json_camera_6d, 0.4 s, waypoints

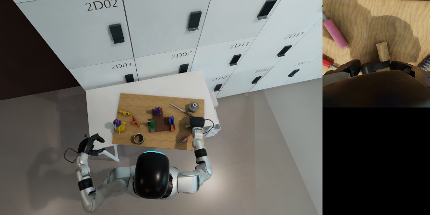R 188 119 1202, -18 40 90, -16 -91 38, 46, tips -29 56 137, -30 111 129, -55 42 57. L -306 199 1041, 81 8 58, -15 -93 33, 28, tips 26 63 128, 31 101 127, 56 43 50. Camera 1181, 1 -36 -93
{"right": {"position": [0.188, 0.119, 1.202], "rotation": [-0.971, 0.072, -0.228, -0.157, -0.912, 0.379], "gripper": 0.046, "thumb": [-0.029, 0.056, 0.137], "index": [-0.030, 0.111, 0.129], "middle": [-0.055, 0.042, 0.057]}, "left": {"position": [-0.306, 0.199, 1.041], "rotation": [-0.570, 0.353, 0.742, -0.149, -0.933, 0.329], "gripper": 0.028, "thumb": [0.026, 0.063, 0.128], "index": [0.031, 0.101, 0.127], "middle": [0.056, 0.043, 0.050]}}

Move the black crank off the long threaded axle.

{"right": {"position": [0.187, 0.121, 1.207], "rotation": [-0.971, 0.073, -0.230, -0.158, -0.912, 0.379], "gripper": 0.000, "thumb": [-0.029, 0.056, 0.137], "index": [-0.030, 0.111, 0.129], "middle": [-0.055, 0.042, 0.057]}, "left": {"position": [-0.306, 0.199, 1.041], "rotation": [-0.570, 0.352, 0.742, -0.148, -0.933, 0.329], "gripper": 0.034, "thumb": [0.026, 0.064, 0.128], "index": [0.031, 0.100, 0.127], "middle": [0.056, 0.043, 0.050]}}
